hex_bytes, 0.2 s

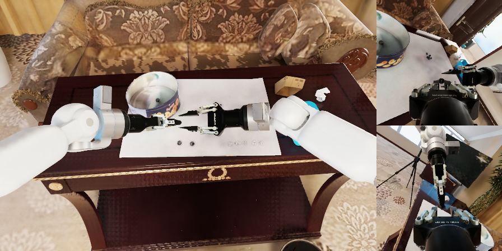R -18 631 564, -95 26 15, -2 -55 83, 32. L -32 633 562, 75 49 45, 66 -64 -41, 14. Camera 765, 0 75 66, 100 0 0

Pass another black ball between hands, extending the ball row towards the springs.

8057FB814800800800B177FE80D828800800800FFF
